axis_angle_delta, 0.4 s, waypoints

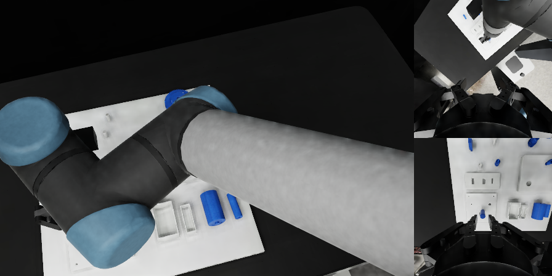R 421 111 99, 0 0 -100, -5 -100 0, 30. L 326 249 324, 1 1 -100, -69 -73 -2, 85. Camera 149 6 757, 48 -16 -86, -30 -95 1

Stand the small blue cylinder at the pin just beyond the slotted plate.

right position: 14.2 -4.4 -3.8; rotation: -0.87 0.49 0.10 0.1; gripper: 3.0
